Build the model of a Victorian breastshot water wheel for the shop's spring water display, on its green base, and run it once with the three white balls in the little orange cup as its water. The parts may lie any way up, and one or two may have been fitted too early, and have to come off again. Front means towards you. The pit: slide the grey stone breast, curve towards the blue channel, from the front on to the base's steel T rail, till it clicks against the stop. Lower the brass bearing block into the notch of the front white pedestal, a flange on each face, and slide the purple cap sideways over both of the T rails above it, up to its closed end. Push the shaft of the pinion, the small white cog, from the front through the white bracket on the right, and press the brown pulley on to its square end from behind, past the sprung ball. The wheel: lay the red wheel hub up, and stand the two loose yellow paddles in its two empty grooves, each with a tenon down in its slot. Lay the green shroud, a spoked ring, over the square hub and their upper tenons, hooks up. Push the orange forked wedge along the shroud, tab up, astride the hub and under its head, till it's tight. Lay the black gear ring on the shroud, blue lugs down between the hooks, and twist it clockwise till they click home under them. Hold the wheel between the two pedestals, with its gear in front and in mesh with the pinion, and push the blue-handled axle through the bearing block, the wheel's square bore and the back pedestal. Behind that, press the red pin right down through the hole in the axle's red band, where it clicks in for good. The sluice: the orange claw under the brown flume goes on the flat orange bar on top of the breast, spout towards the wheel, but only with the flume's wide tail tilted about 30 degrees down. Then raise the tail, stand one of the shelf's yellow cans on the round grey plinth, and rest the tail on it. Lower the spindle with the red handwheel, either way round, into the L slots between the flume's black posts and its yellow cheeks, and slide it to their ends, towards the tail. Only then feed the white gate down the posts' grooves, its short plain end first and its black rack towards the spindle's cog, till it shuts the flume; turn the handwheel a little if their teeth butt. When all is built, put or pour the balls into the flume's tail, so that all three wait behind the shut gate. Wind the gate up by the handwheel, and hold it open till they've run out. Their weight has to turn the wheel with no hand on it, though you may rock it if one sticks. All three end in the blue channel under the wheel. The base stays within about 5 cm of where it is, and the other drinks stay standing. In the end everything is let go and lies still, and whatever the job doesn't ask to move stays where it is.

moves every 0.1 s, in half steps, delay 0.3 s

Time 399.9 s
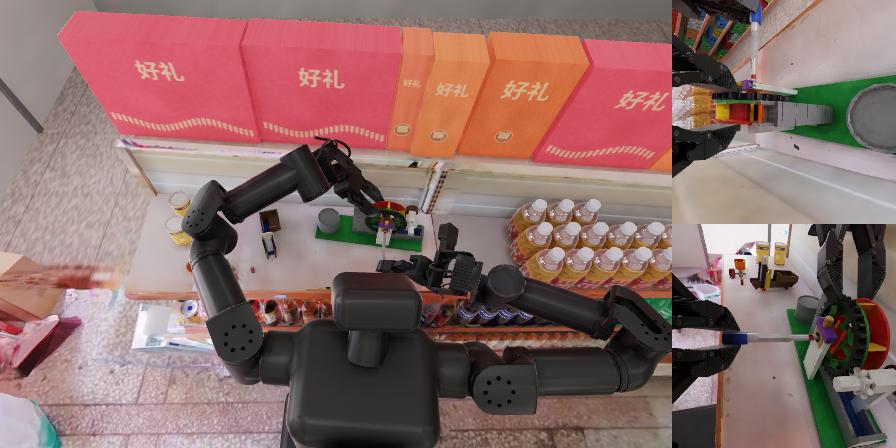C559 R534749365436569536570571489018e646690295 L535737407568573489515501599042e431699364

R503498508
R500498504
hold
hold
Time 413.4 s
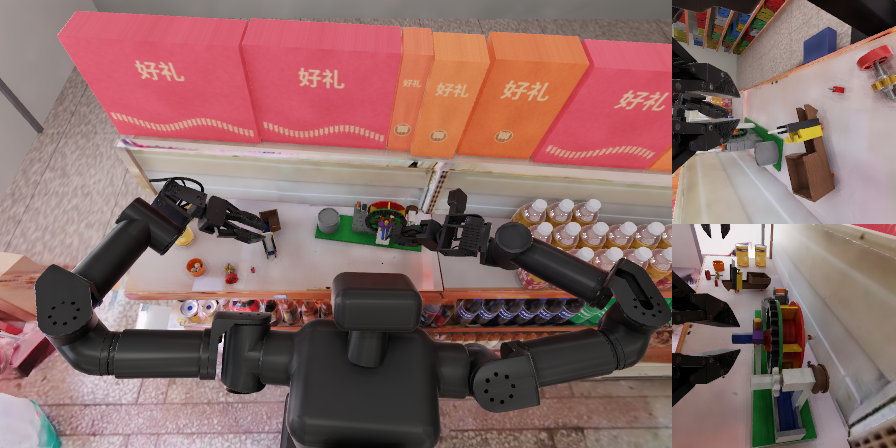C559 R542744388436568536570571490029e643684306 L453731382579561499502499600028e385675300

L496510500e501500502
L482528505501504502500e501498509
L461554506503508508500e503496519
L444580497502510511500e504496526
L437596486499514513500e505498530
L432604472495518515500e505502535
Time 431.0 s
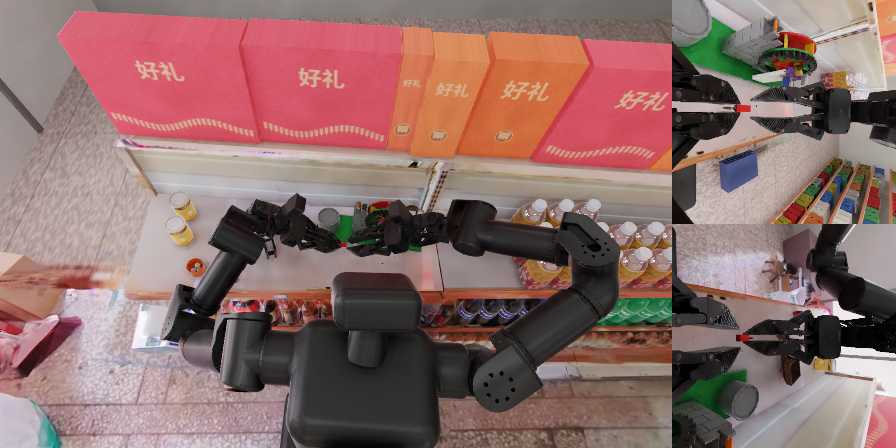C559 R512745381415552507508499600023e629674330 L504748381584554493492500400009e413747321

R493504500
R491506501
R494504499500500500477
R499502498500500500477
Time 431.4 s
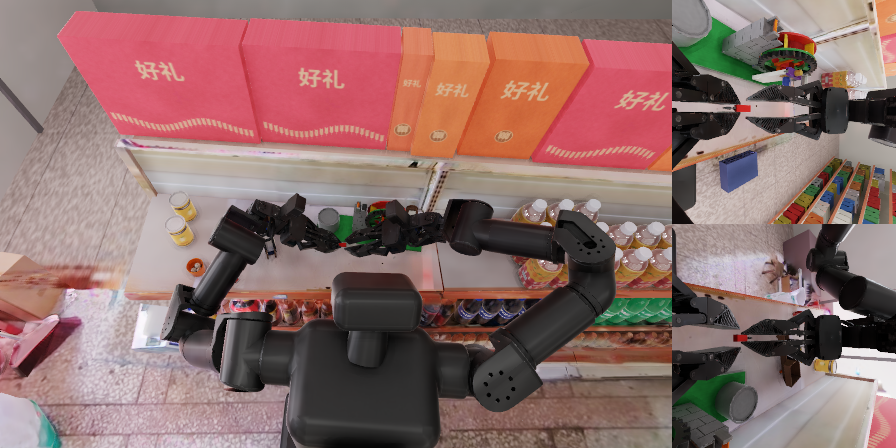C559 R510746381415553506508500600023e627674331 L504748381584554493492500400009e413747321

R499500498500500500485
R499500498500500500492
R499500498500500500492
R499500498500500500492
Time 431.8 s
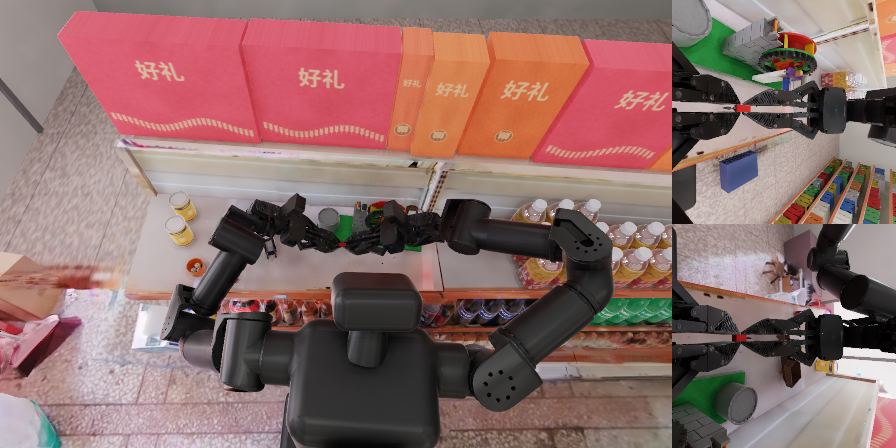C559 R510746381415553506508500600009e627674332 L504748381584554493492500400009e413747321

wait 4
L500500500500502500514
L500500500500502500512
L500500500500500500509
hold
hold
hold
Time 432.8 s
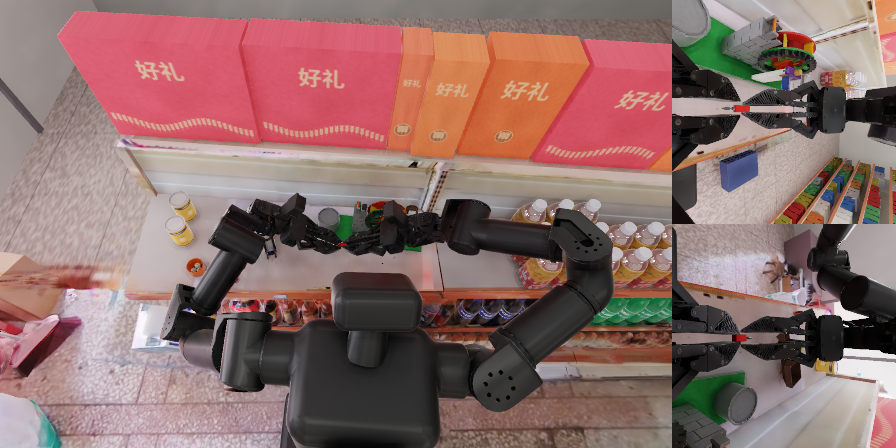C559 R509747381415553507508500600009e627674332 L505748381584554493491500400018e413747321

hold
L477482505
L454464510
L469450526
L496444535
L507460522
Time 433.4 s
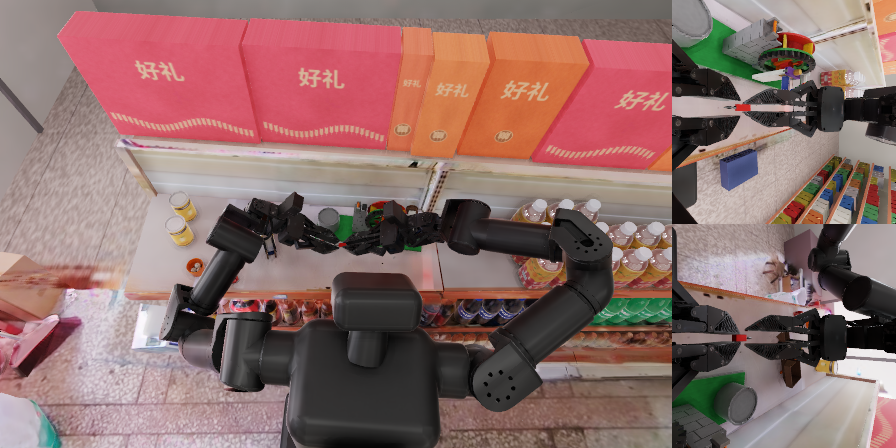C559 R509747381415553507508500600009e627674332 L502746381584553492491500400019e412746322

L505482508
hold
hold
hold
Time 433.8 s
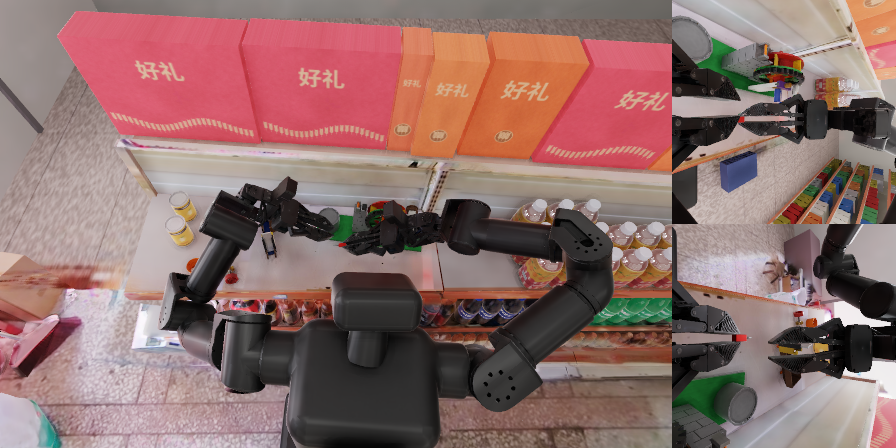C559 R509747381415553506508500600009e627674332 L500738386584554494492500400019e412742327

L504498507e504500507
L514492534498500497500e516496525
L529488565500498496500e529488550
L541482588502496499500e542476570
L549478597e550462582
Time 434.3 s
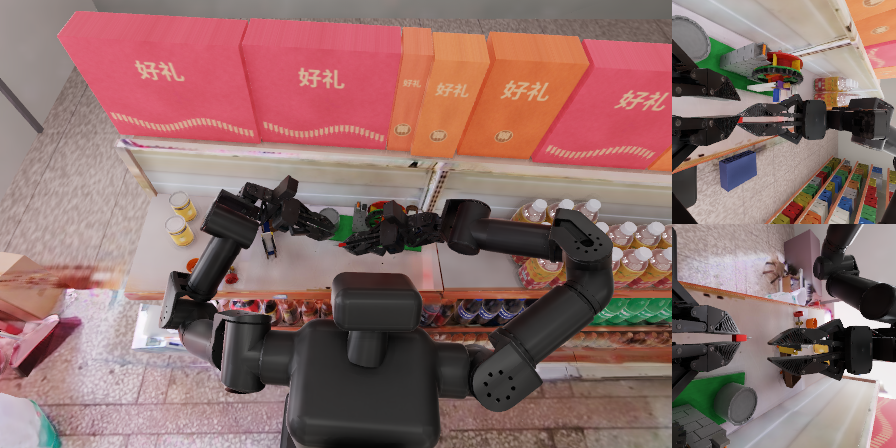C559 R509746381415553506508500600009e627674332 L501737388584553492492499400019e413742330

L554474596503498505500e552452586
L550476587504498510500e549446578
L541476569505498508500e541450562
L524480546504498507500e526464538
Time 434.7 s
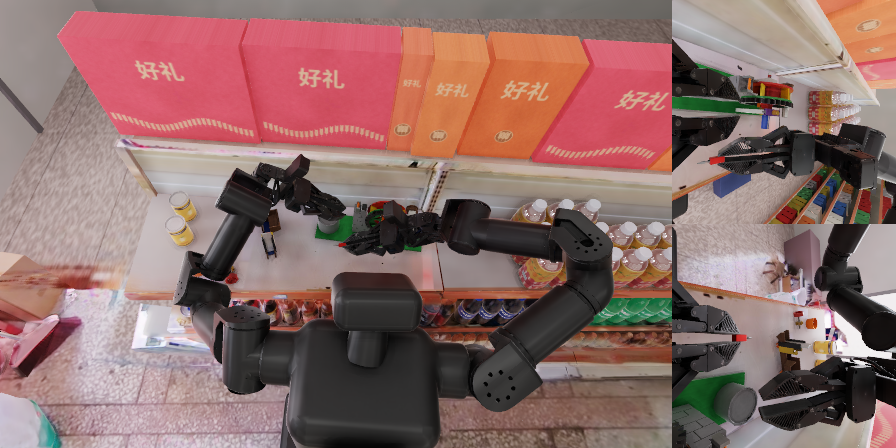C559 R509746381415553506508500600009e627674332 L509735404585553493493498400019e421737342

L509490522e511482517
L503496508
hold
hold
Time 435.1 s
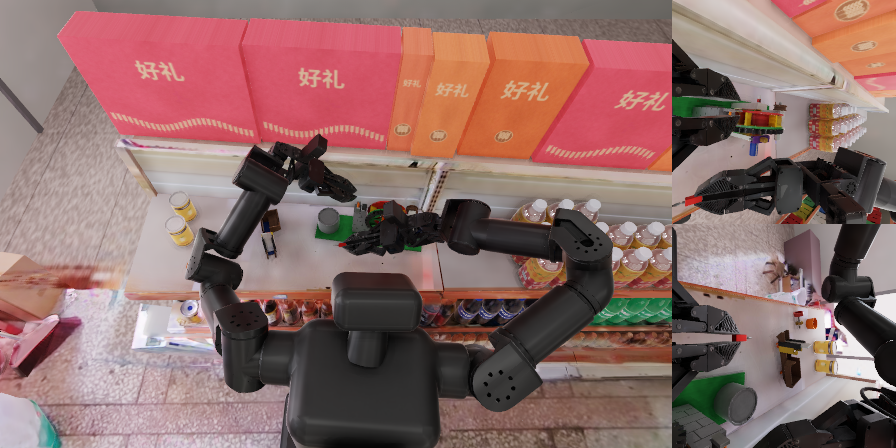C559 R509746381415553506508500600009e627674332 L516732416582557495494499400019e428729352

hold
R500474500
R500450500
R499434503
R501434502
R501460502
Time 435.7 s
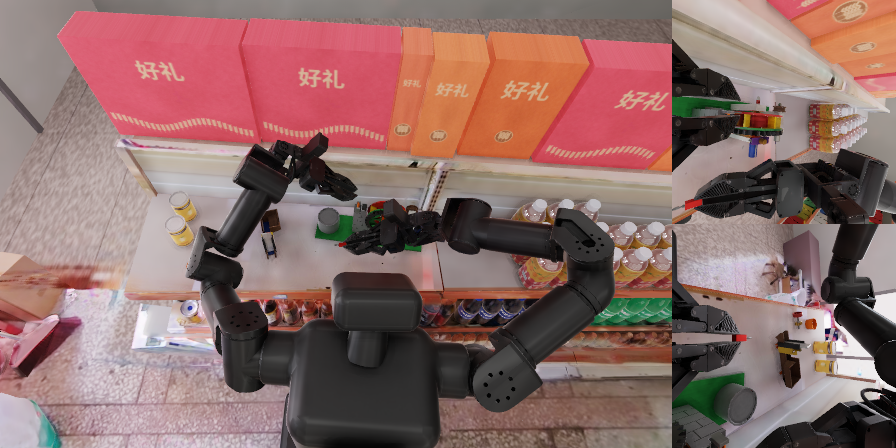C559 R509744380415553506508501600009e627673331 L516732416582557495494499400019e428729353

R499484503
hold
hold
R499496503503498501492e500498500
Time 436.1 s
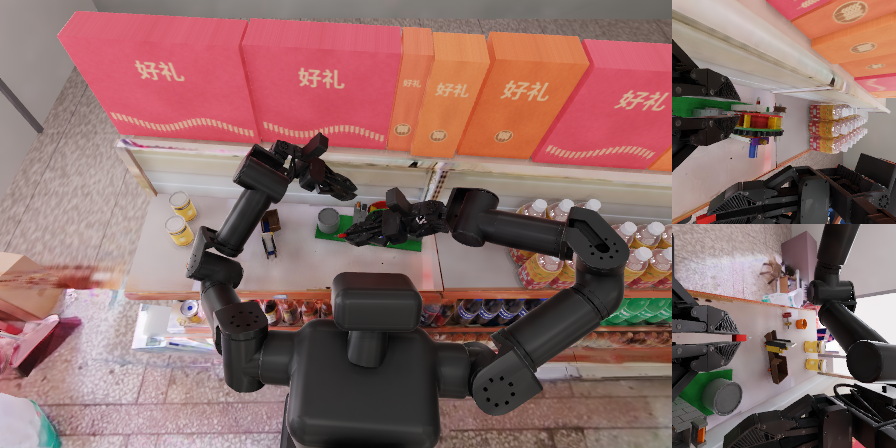C559 R509734381415553506508500600009e627669329 L516732416582557495495499400019e428729353

R496484512510492501492e493494504
R493470526521484499492e486488511
R492456536531476497492e479482516
R490444540541468493492e472478520
R491444539546462487492e464474522
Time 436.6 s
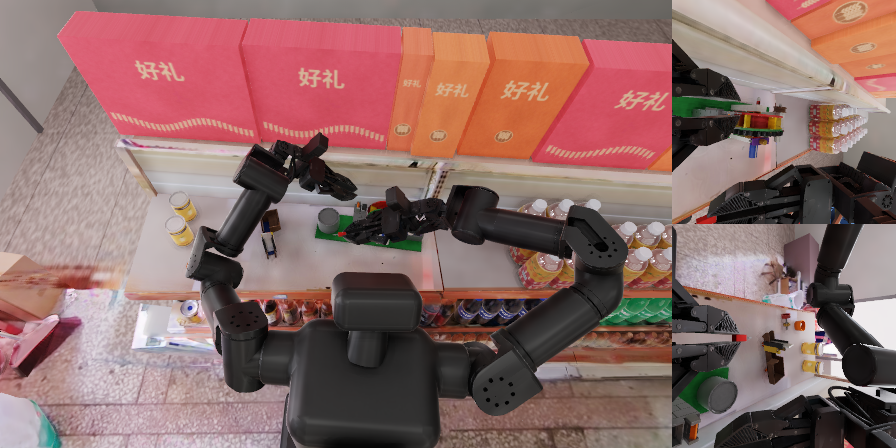C559 R509732382415552505503495600009e626668329 L516732416582557495495500400019e428729353

R495446536550456482492e457470525
R505456535552450474492e452468525
R518466536554448466492e448468526
R531474542553450457492e446470522
